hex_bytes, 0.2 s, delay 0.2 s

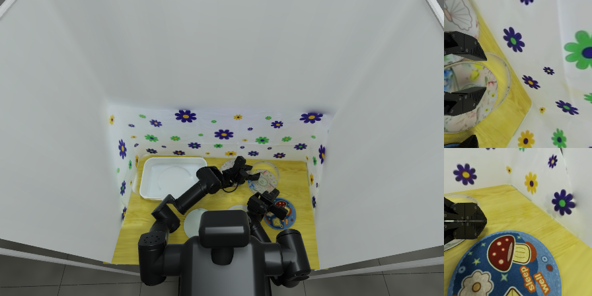R 286 1312 461, 52 67 52, -34 73 -60, 0. L 171 1300 583, 64 63 44, 65 -15 -74, 54. Camera 1349, -1 87 49, 100 1 0

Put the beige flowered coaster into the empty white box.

800800800800800800FFF7EC7FE8048008008007CF
